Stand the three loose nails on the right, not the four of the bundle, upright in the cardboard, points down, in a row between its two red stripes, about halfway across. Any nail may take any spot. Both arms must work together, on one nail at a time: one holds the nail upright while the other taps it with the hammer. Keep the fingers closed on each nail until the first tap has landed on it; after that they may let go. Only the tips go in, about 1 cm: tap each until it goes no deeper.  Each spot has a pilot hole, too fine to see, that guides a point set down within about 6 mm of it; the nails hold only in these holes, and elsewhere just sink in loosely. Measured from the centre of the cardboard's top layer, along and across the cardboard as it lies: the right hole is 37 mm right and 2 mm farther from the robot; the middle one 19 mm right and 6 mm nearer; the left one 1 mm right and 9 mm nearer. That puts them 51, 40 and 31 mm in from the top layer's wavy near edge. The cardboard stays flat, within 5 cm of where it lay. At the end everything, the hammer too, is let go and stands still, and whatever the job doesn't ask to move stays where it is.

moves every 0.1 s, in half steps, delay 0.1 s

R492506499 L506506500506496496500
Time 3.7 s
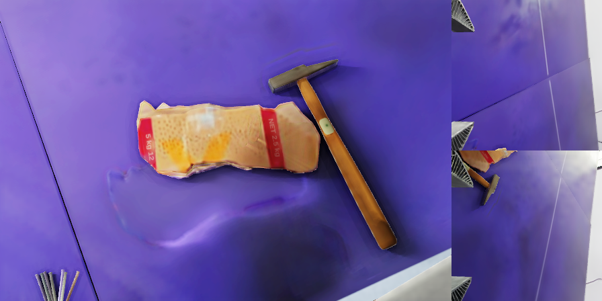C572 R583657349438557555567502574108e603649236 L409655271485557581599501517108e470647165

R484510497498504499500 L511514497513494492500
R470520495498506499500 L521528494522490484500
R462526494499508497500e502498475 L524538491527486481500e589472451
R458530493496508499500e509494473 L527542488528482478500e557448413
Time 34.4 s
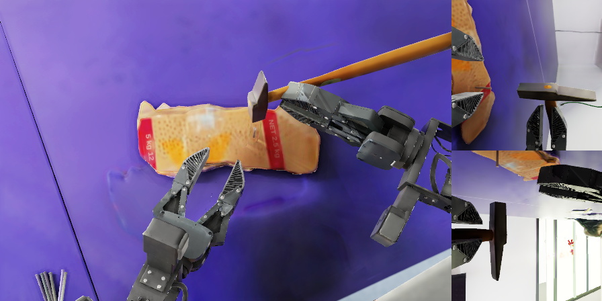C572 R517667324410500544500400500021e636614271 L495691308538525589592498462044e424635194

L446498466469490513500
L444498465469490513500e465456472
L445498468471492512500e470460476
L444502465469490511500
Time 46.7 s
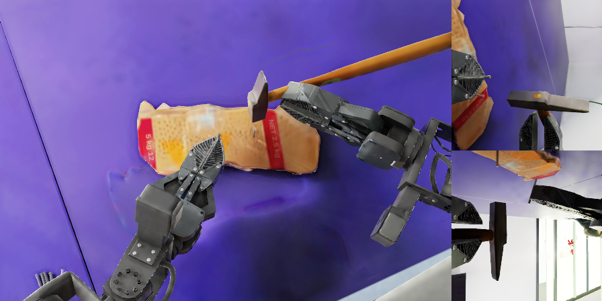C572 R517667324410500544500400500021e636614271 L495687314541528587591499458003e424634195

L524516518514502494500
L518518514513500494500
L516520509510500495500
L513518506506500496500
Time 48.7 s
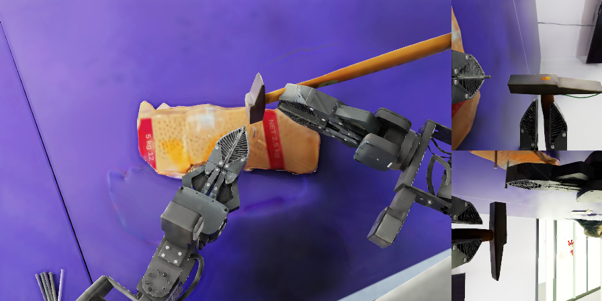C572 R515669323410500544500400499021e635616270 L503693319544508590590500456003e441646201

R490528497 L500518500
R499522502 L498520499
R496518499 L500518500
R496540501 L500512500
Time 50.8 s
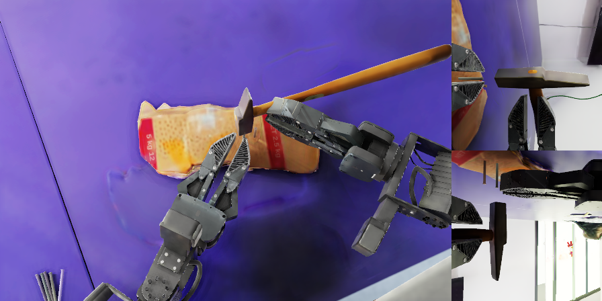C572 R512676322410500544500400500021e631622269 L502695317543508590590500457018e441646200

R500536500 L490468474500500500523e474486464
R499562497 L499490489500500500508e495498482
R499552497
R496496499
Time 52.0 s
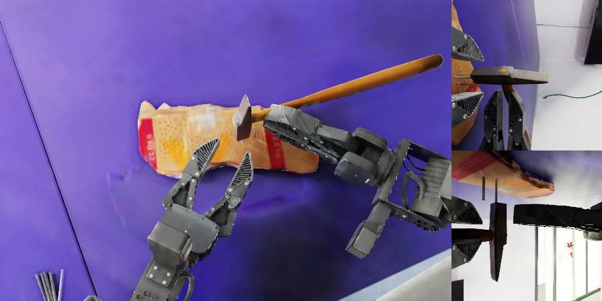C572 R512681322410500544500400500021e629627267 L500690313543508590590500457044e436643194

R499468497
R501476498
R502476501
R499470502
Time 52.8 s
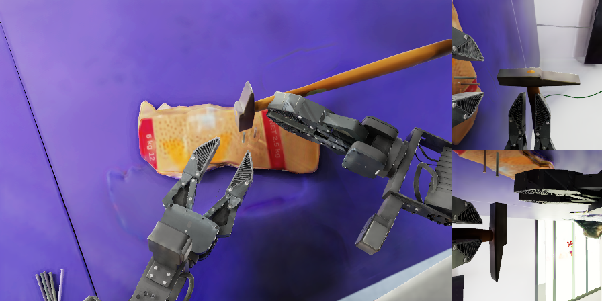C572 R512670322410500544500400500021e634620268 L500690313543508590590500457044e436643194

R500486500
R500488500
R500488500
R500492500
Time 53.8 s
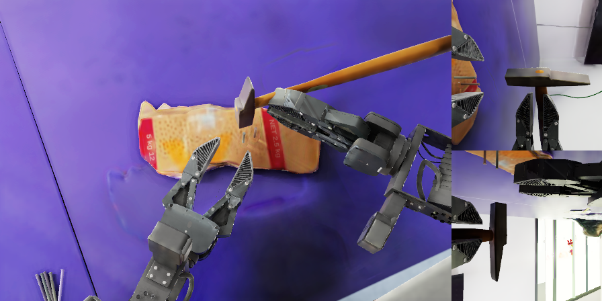C572 R512668322410500544500400500021e635618268 L500689313543508590590499456044e435642194

L452496468483494507500
L450504465472490510500
L450502465467490510500
L452500466467490510500
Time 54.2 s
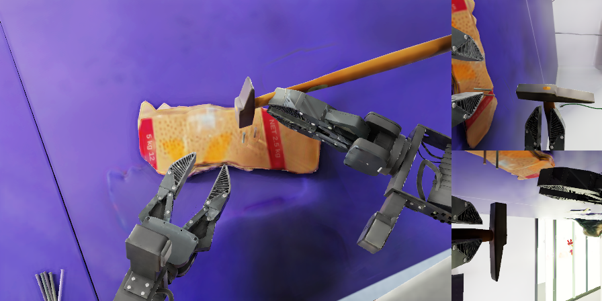C572 R512668322410500544500400500021e635618268 L491691306538525589592497462044e426635188

L449498469469490513500
L450498467469490513500e467458479
L449498469471490512500e472462483
L450500467469490511500
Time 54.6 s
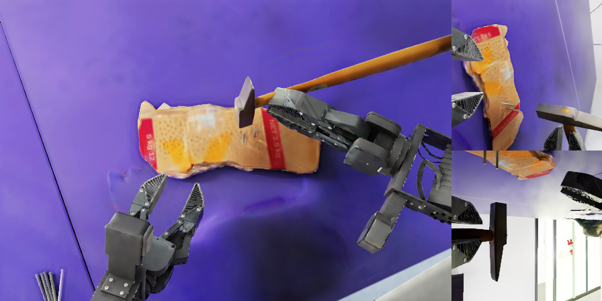C572 R512668322410500544500400500021e635618268 L480692299528549583595497470044e417626184

L448502466469490513500
L446494472470490514500
L446498472469490513500
L445498474469490513500
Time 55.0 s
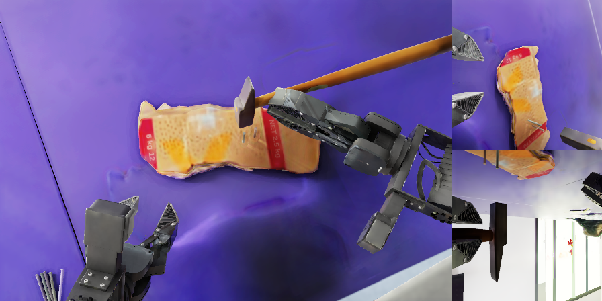C572 R512668322410500544500400500021e635618268 L470694291517570570598498479044e413620184

L445498476470490514500
L443498473470490514500e496498520
L443500473471490512500e499504523
L445500476471490512500
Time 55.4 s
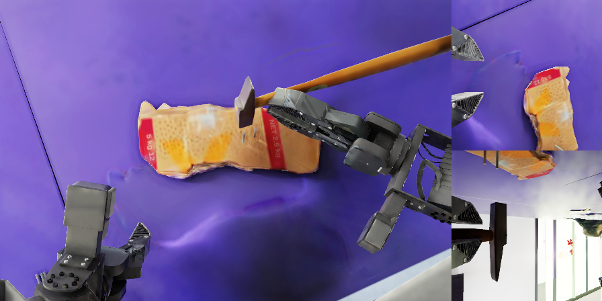C572 R512668322410500544500400500021e635618268 L460695283506585552599502486044e411618188

L443502473469490513500
L443502475469490513500
L441502475470488514500
L443504473469488513500
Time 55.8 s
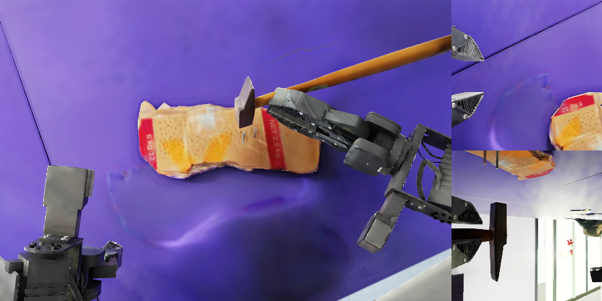C572 R512668322410500544500400500021e635618268 L449697276495595530599507493044e411618195

L447506470469490511500
L451504476474492510500
L463502484480494508500
L476510490488496505500
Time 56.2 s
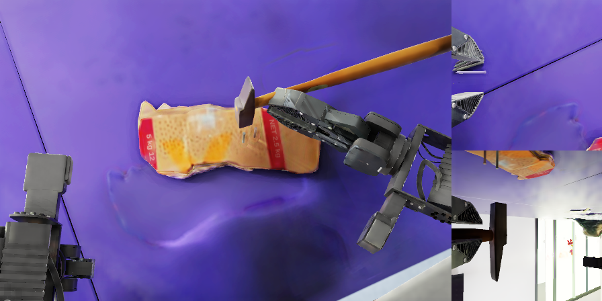C572 R512668322410500544500400500021e635618268 L440698270487599509599513498044e411618202

L480516491492498504500
L482518490495500503500e491482510
L485514493495500503500e489478509
L481508494
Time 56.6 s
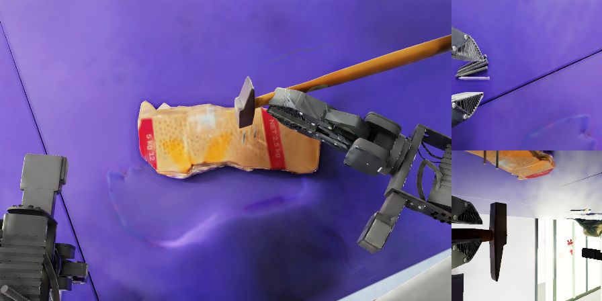C572 R512668322410500544500400500021e635618268 L437701268485599504599515499044e410617204

L487508494
L489508494497498501500
L488508492
L491508495497500503500e495488509
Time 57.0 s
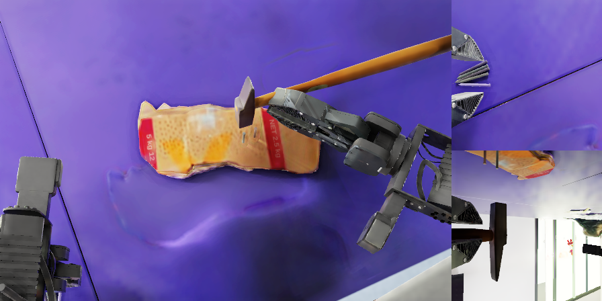C572 R512668322410500544500400500021e635618268 L435703267484599502599516500044e410615205

L493506496e493486510
L492500499
L492498499
L496498501
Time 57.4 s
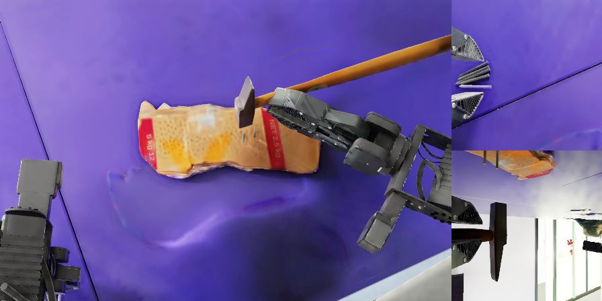C572 R512668322410500544500400500021e635618268 L434704266483599500599517499044e409614206

L496498501
L496498501
L496498501
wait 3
L487506500
L475514500498502499500
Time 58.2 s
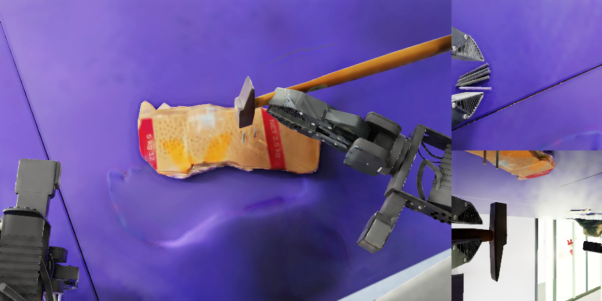C572 R512668322410500544500400500021e635618268 L433704267483599501599517499044e409614206

L477516499
L491516501
L501514503
L503510499
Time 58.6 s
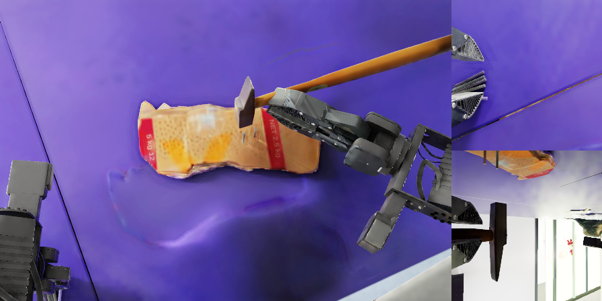C572 R512668322410500544500400500021e635618268 L430706267483599501599517498044e409614206

L505508497
L507506498
L510502503
L510502507
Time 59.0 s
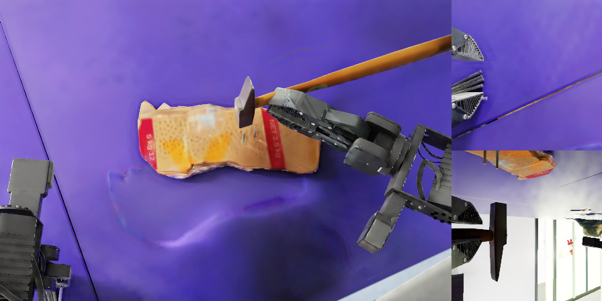C572 R512668322410500544500400500021e635618268 L430706268483598501598517498045e409614207

L509502518
L503502522
L503502524
L501504523
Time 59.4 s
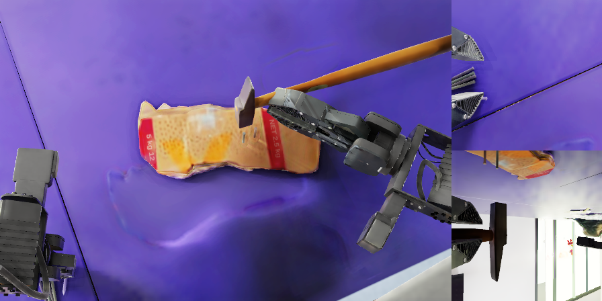C572 R512668322410500544500400500021e635618268 L431706271483599500599517498045e410615210

L502504526
L500504525
L500492515500500500476
L499482504500500500476
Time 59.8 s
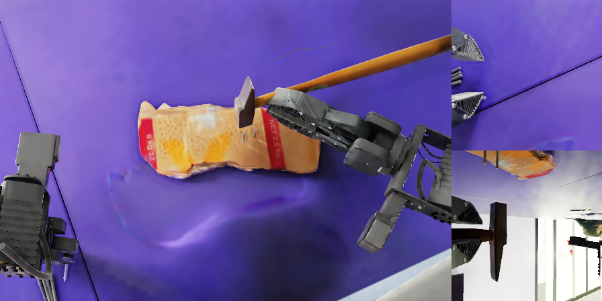C572 R512668322410500544500400500021e635618268 L431706276483599500599517498042e412615214

L510484495501502492481
L519492493500502487493e489484494
L517496493500500487500e491486495
L508496496500500494500
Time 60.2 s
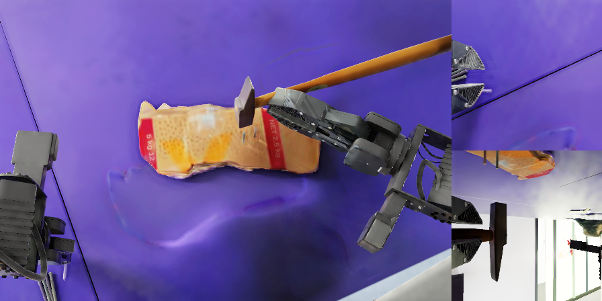C572 R512668322410500544500400500021e635618268 L434704275489599500599511498021e410613214

L506498496500500494500
L511502497501500492500
L510504495499500491500
L511506491499500491500
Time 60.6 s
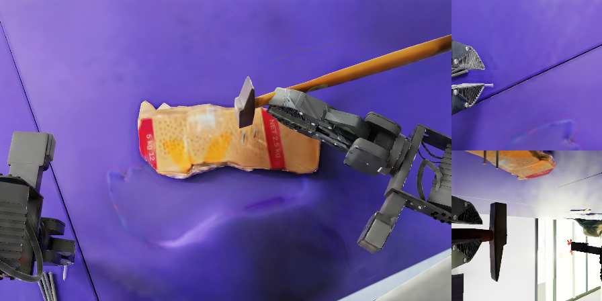C572 R512668322410500544500400500021e635618268 L436704275496600500600504498021e410613213

L510508495499500491500
L508508494500500494500
L503506497
L501506496
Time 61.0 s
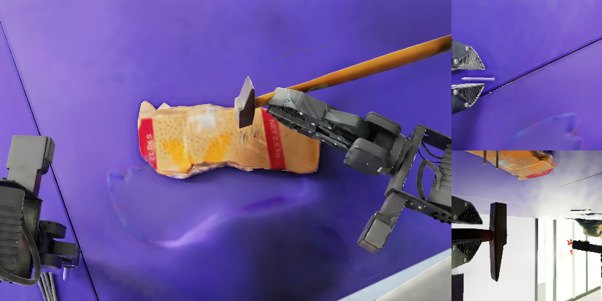C572 R512668322410500544500400500021e635618268 L438705274500600500600500497021e410613212

L500508500
L500510500e497492503
L500500500
L500500500
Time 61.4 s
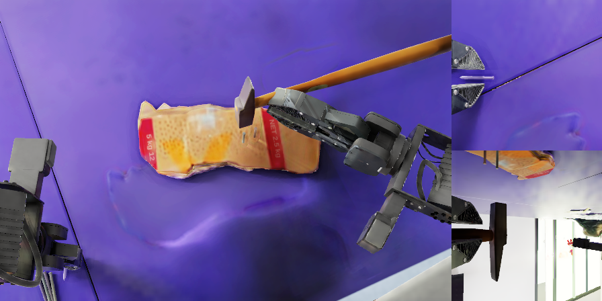C572 R512668322410500544500400500021e635618268 L438706274500600500600500498021e410613212

hold
L504504499
L504502499
L504502499
hold
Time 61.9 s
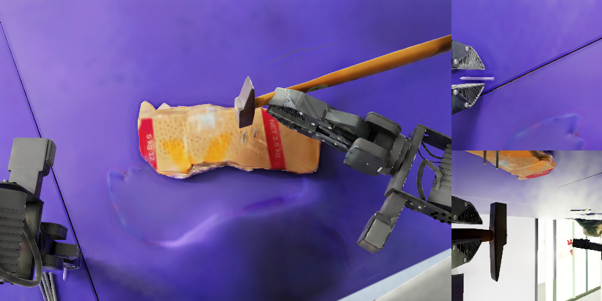C572 R512668322410500544500400500021e635618268 L438706274500600500600500498021e409612213

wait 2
L501502503
L503502505498502499500
L501504503
L499504502
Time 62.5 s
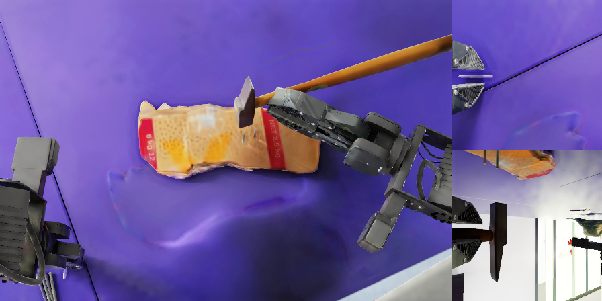C572 R512668322410500544500400500021e635618268 L439707274501600500600499497021e410612214

L496504501
L497504501
L498504499
L501504498
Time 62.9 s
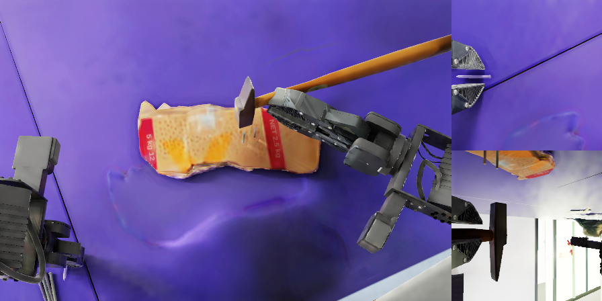C572 R512668322410500544500400500021e635618268 L438707275500600500600500497021e410613214

L499504497
L498504499
L500500500
hold
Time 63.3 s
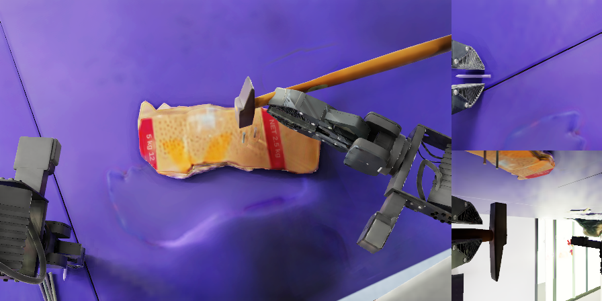C572 R512668322410500544500400500021e635618268 L438708274500600500600500497021e410613214

hold
hold
L500500500500500500479
L500500500500500500479
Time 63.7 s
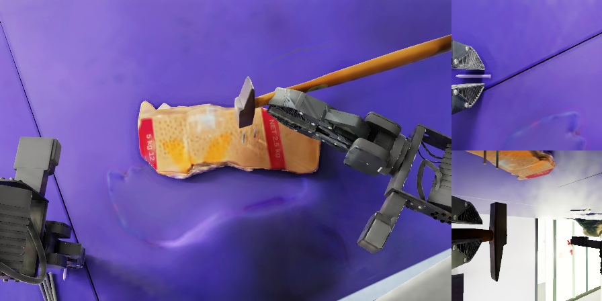C572 R512668322410500544500400500021e635618268 L438708274500600500600500497018e410613214

L502500501500500500486
hold
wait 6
L502478501503500499508
L503454503
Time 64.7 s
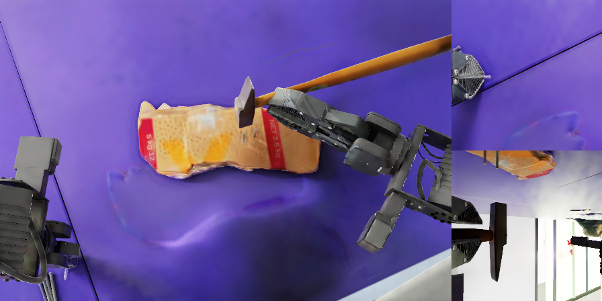C572 R512668322410500544500400500021e635618268 L439707274500600500600500497002e410612214

L516446522517504499500
L536450539534508498500
L552458536539510496500
L553462532537510497500
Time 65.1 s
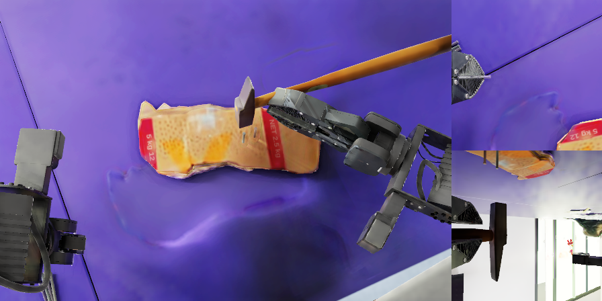C572 R512668322410500544500400500021e635618268 L444698280502599515600499493002e408610208

L552462534537510497500
L554464534537510495500
L554476534536510493500
L557488533535510490500
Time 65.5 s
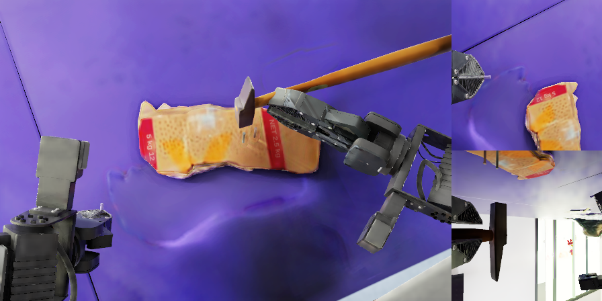C572 R512668322410500544500400500021e635618268 L455691288506591541599499486002e407611200

L555496530533512490500
L556500529531512489500
L555500530531510489500e516530469
L555500530533510488500e520536471
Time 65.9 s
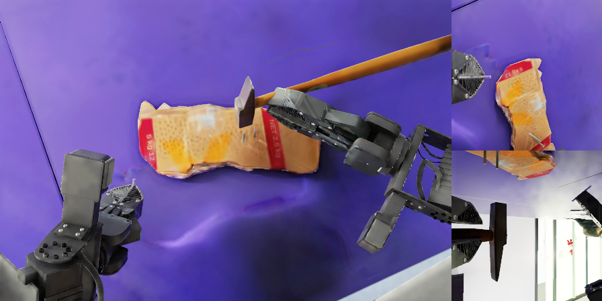C572 R512668322410500544500400500021e635618268 L466689296517577562597497477002e408614194

L559500532533512488500
L553504530531512489500
L555504530531510489500
L553506532533510490500
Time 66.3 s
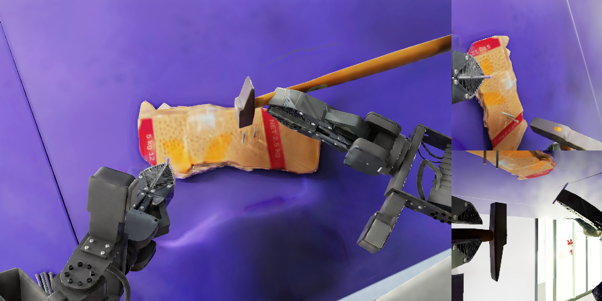C572 R512668322410500544500400500021e635618268 L477688304528557577595496468002e413621191

L555506530533510488500
L551508531531510489500
L549508530528510490500
L541508530526508492500e556554510
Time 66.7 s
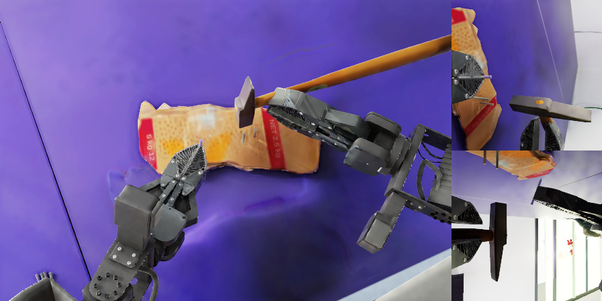C572 R512668322410500544500400500021e635618268 L489687311539533586591497460002e420631192

L529510522521504494500e549544505
L516518516514500494500
L512520514512500495500
L511522510509500497500
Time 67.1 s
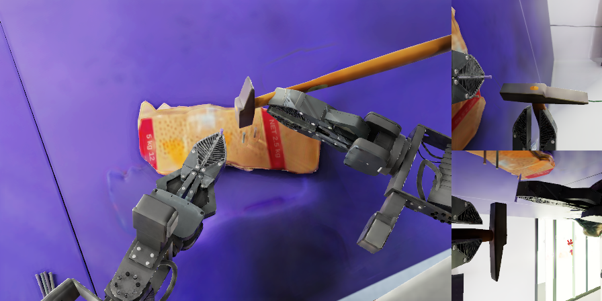C572 R512668322410500544500400500021e635618268 L496688316543518588590499456002e429639195

L508518509508500496500
L506516506505500497500
L504512506505498497500
L504510506
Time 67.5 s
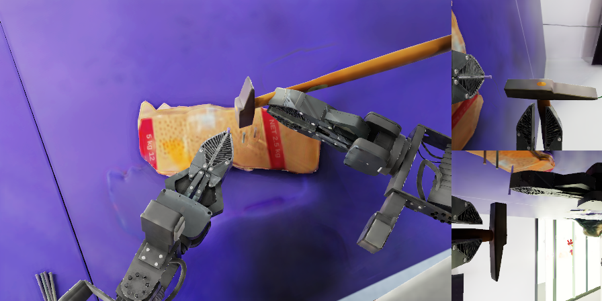C572 R512668322410500544500400500021e635618268 L498691317544512589590499456002e435643197

L504512506504500499500
L504510508507500498500
L500510506
L497506501
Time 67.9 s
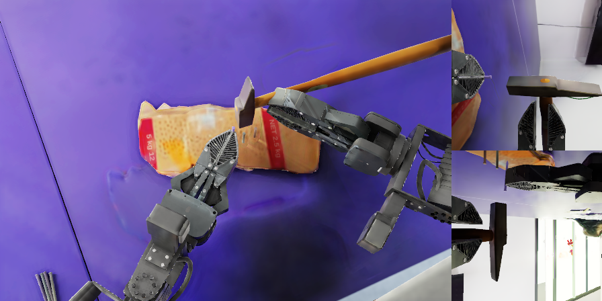C572 R512668322410500544500400500021e635618268 L500692318544508590590499456002e439645199

L496502501
L496500501
L496500501
L496500501
L496502501
L496502501
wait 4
R484514497 L500506500
R468530496 L499510502
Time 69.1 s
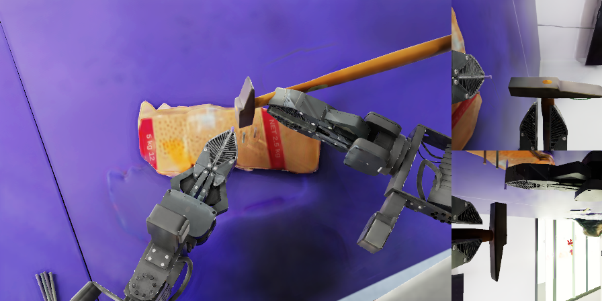C572 R512668322410500544500400500021e634619268 L499693318544508590590499456002e440645199

R472532495 L501512503
R488526498 L502514501
R497522501 L502516501
R497518501 L502516501
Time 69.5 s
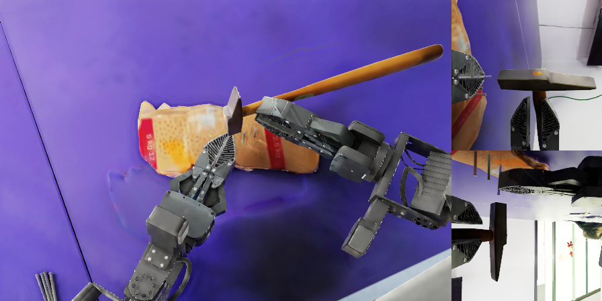C572 R509674322410500544500400500021e630624267 L499696319544508590590499456002e441646200

R497538501 L502512501
R498562499 L501510498
R498548499
R498522499 L504500501
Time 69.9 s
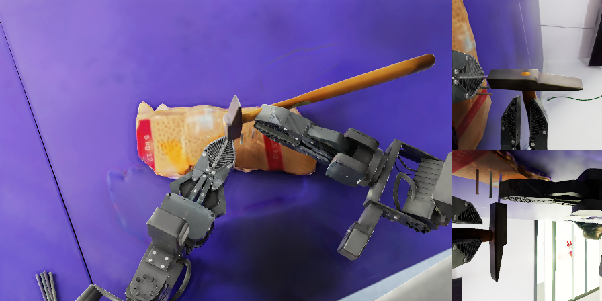C572 R508680322410498544502400499021e627628266 L498698318543509590590499457002e443647200

R503514499 L506500502
R503484499 L506498502
R503450499 L504494501
R503456499 L504494501501500498514
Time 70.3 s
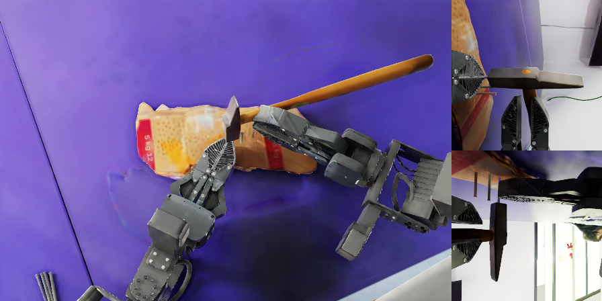C572 R508679322410500544500400500021e628628266 L499699318543509590590499457002e444647201

R500482500 L504496501501500498514
L504496501500500500511
hold
hold
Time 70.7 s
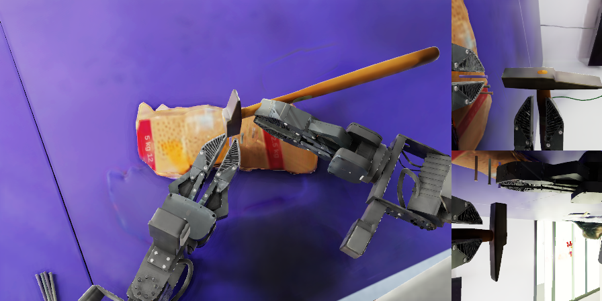C572 R508675321410499544500400500021e630625267 L499698319543508590590499457015e443647201

hold
hold
L495488490
L489472482
R500504500 L485456468500502500529
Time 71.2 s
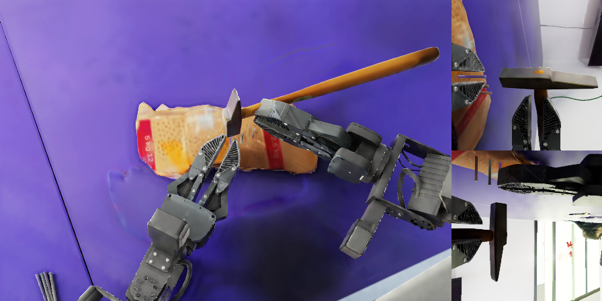C572 R508675322410500544500400500021e630625267 L498697318543509590590499457015e441646199

R500508500 L484448459501502498529
R498536499 L490466472501500498523e476486465
R499560497 L499490489500500500508e499498483
R498550499
